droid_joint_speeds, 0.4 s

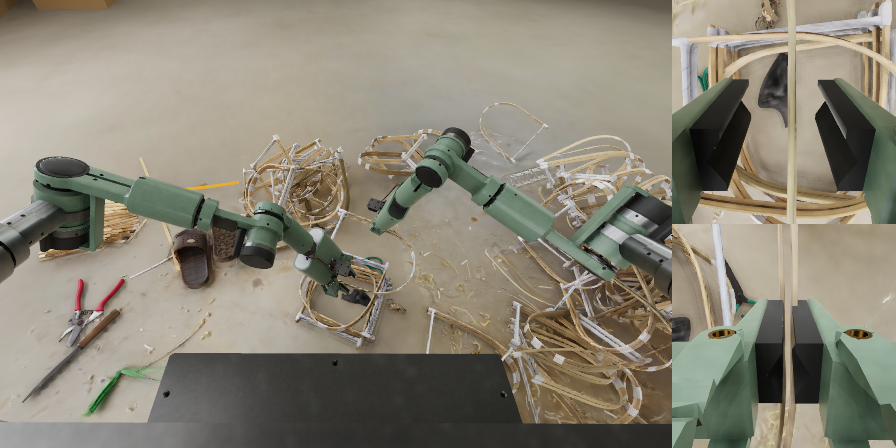R joints 153 -77 -133 -74 41 85 -9, 683 -111 240, 42 17 -89, 83 -47 30, 4. L joints 18 80 8 -86 -59 43 16, 532 -29 190, 12 -44 -89, -87 38 -31, 33. Torso joints 16. Base. Camera 106 -1 899, 66 0 -75, 0 -100 0

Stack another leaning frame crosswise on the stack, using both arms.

[0.00, 0.00, 0.00, 0.00, 0.00, 0.00, 0.00, 1.00, 0.02, 0.02, 0.01, 0.05, 0.00, -0.03, 0.03, 0.54, 0.000, 0.000, 0.000, 0.000]
